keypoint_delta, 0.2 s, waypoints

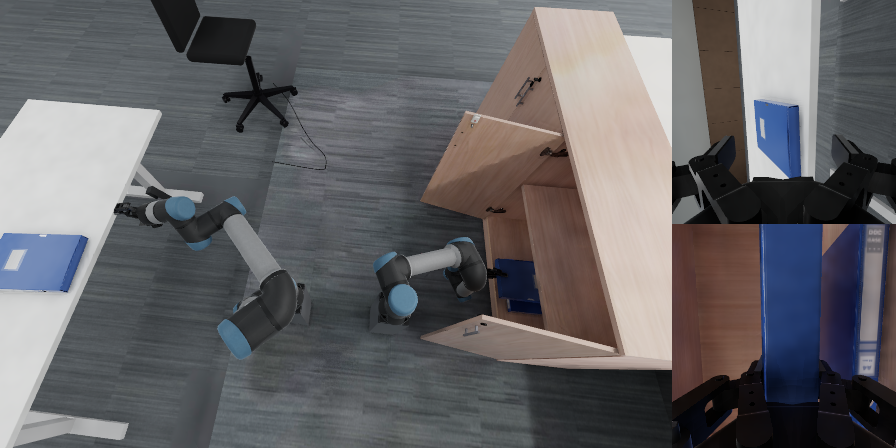R 945 1723 465, 98 8 -21, -8 100 1, 35. L -732 986 476, -88 46 10, 45 89 -5, 85. Camera 1855, 0 91 42, 100 0 0

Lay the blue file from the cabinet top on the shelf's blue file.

R501506499497535500502466500 L500500500503504498499496498
